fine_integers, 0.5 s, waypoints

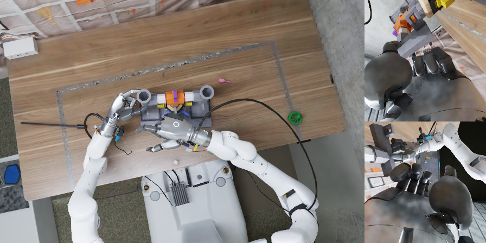R 429 122 311, -1 83 -55, -86 -29 -42, 61, tips -58 -124 241, -56 -200 240, -11 -127 172, 11 -127 167, 23 -134 139. L 580 102 242, -12 -99 -1, 99 -12 -2, 37, tips -74 141 220, -75 192 222, -32 148 127, -13 151 125, 2 166 111. Camera 290 20 1384, 16 -3 -99, -21 -98 0
42878,12186,31080,-19333,10865,6029,6090,-5790,-12394,24088,-5615,-20004,24040,-1075,-12721,17247,1071,-12661,16669,2283,-13390,13942,58049,10211,24194,12933,11716,-13037,3661,-7413,14149,22003,-7478,19200,22191,-3200,14792,12739,-1306,15067,12542,193,16576,11126

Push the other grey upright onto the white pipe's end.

42867,12194,31069,-19333,10865,6025,6044,-5798,-12386,24088,-5623,-20022,24039,-1075,-12721,17246,1071,-12661,16669,2283,-13390,13941,58146,10359,24070,12871,11640,-12939,0,-7416,14139,22006,-7470,19185,22191,-3200,14792,12738,-1308,15074,12531,192,16578,11125
